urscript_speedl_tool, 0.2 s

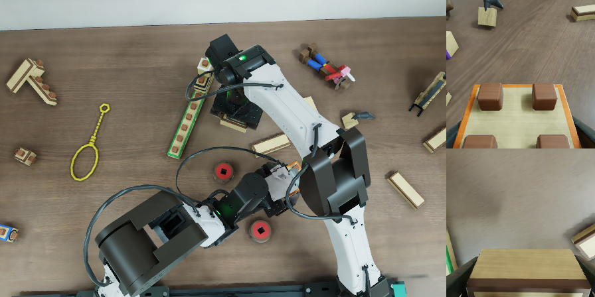R 32 805 377, -5 100 5, 93 6 -35, 63. L 160 845 238, 78 42 47, 49 6 -87, 63. Camera 896, 0 94 35, 100 0 0

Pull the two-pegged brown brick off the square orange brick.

speedl(in_tool([0.057, -0.035, 0.101, -0.14, -0.04, -0.11]), a=5) # right
rq_move(194) # right
speedl(in_tool([-0.002, 0.008, 0.102, -0.29, 0.18, -0.01]), a=5) # left
rq_move(192) # left
